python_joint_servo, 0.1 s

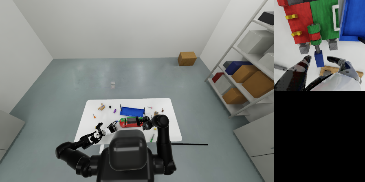R joints 120 -1 -57 105 -16 -26 -35, 413 -171 78, -2 0 -100, 99 -12 -2, 30, tips 0 123 194, 0 173 211, -15 121 160, -37 126 155, -59 132 151. L joints -33 48 -15 -100 -51 8 -4, 398 145 77, 77 -61 19, 15 -12 -98, 29, tips 6 104 200, 7 167 213, 18 115 159, 40 119 155, 62 123 151. Camera -51 -45 1141, 63 -3 -77, -3 -100 2
right.servo_j([2.099, -0.025, -1.002, 1.825, -0.281, -0.447, -0.603])
right.gripper.move(0.030)
right.move_thumb(0.000, 0.123, 0.194)
right.move_index(0.000, 0.173, 0.211)
right.move_middle(-0.015, 0.121, 0.160)
right.move_ring(-0.037, 0.126, 0.155)
right.move_little(-0.059, 0.132, 0.151)
left.servo_j([-0.581, 0.831, -0.258, -1.744, -0.896, 0.132, -0.065])
left.gripper.move(0.029)
left.move_thumb(0.006, 0.104, 0.200)
left.move_index(0.007, 0.167, 0.213)
left.move_middle(0.018, 0.115, 0.159)
left.move_ring(0.040, 0.119, 0.155)
left.move_little(0.062, 0.123, 0.151)

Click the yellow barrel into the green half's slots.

right.servo_j([2.098, -0.031, -1.006, 1.826, -0.279, -0.447, -0.602])
right.gripper.move(0.037)
right.move_thumb(0.000, 0.124, 0.193)
right.move_index(0.000, 0.172, 0.211)
left.servo_j([-0.581, 0.832, -0.258, -1.746, -0.898, 0.134, -0.065])
left.gripper.move(0.034)
left.move_thumb(0.006, 0.105, 0.200)
